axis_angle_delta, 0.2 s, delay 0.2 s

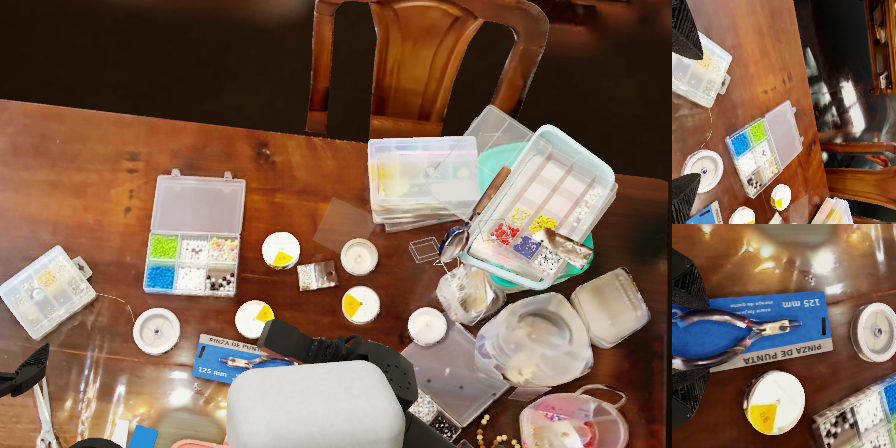R 289 85 21, 11 49 -87, 97 -22 0, 51. L 265 449 221, 75 -30 -59, -36 -93 2, 92. Camera -29 -44 1565, 35 4 -93, 12 -99 0

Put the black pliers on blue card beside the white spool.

right position: 0.4 -0.3 -0.6; rotation: 0.04 -1.00 -0.03 0.3; gripper: 6.2
